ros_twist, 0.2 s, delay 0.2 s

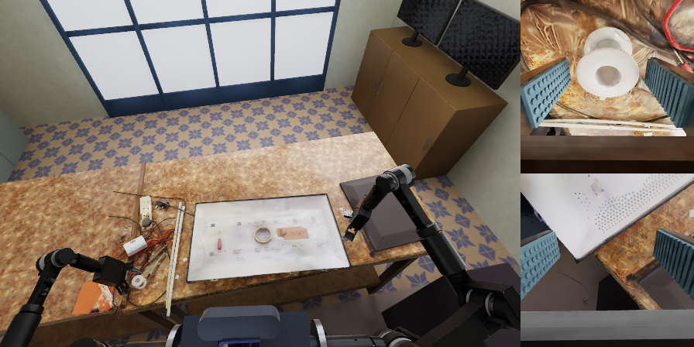R 429 -400 220, 5 7 -100, 87 -50 1, 79. L 317 511 20, 3 -35 -94, 100 9 0, 67. Camera -41 -50 1195, 63 0 -78, -3 -100 -2

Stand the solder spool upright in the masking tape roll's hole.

right_twist: {linear: {x: 0.000, y: 0.000, z: 0.000}, angular: {x: 0.00, y: 0.00, z: 0.00}}
right_gripper: {position: 0.080}
left_twist: {linear: {x: 0.000, y: 0.000, z: 0.000}, angular: {x: 0.00, y: 0.00, z: 0.00}}
left_gripper: {position: 0.053}
